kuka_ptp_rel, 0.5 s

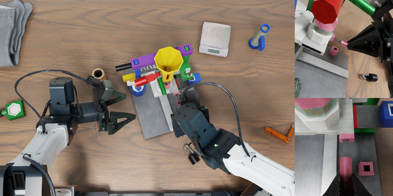R joints 44 75 31 -5 19 21, 271 -66 100, 68 20 -71, 28 -96 0, 12. L joints 0 82 29 3 71 18, 264 95 150, 22 -94 -25, -81 -32 49, 90. Camera 22 38 925, 33 0 -95, 0 -100 0

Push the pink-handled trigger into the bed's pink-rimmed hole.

R: PTP_REL {A1 -0.18, A2 0.55, A3 0.31, A4 0.29, A5 -0.11, A6 -0.14}
R: GRIP(0.0)
L: GRIP(91.0)
